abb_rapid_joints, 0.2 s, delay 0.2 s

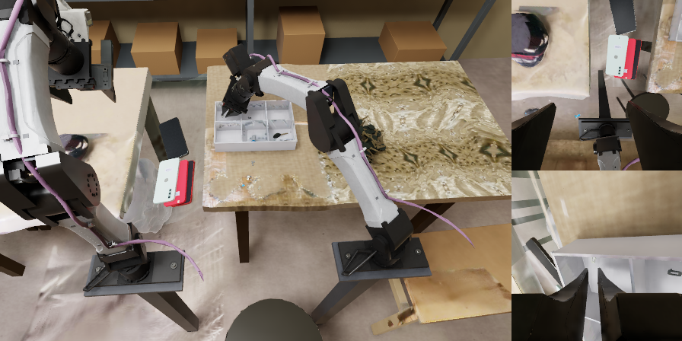R joints 35 146 128 -37 -2 54, 482 82 30, 45 36 -82, -20 -86 -48, 11. L joints 11 86 111 -87 4 9, 278 349 304, 47 2 -88, 2 -100 -1, 87. Camera -240 40 777, 55 -4 -83, -6 -100 1
T_ROB_R: MoveAbsJ [35.0,146.4,128.3,-36.9,-1.9,54.0], vmax, fine, tool0;
T_ROB_R: g_MoveTo 11.1;
T_ROB_L: MoveAbsJ [11.2,86.0,110.5,-86.8,4.3,9.2], vmax, fine, tool0;
T_ROB_L: g_MoveTo 86.9;

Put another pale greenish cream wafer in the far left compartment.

T_ROB_R: MoveAbsJ [35.0,145.9,128.9,-37.1,-1.9,54.1], vmax, fine, tool0;
T_ROB_R: g_MoveTo 10.7;
T_ROB_L: g_MoveTo 87.0;
